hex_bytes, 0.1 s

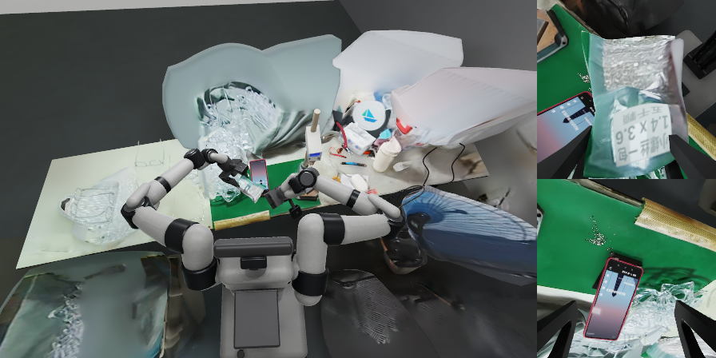R 39 1096 524, -24 93 27, -81 -4 -58, 77. L -105 1082 582, 56 76 -33, -54 3 -84, 51. Camera 1273, 0 88 48, 100 0 0

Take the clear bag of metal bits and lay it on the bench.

86071384585886D93141D71A8AA7538E57FC7017D9
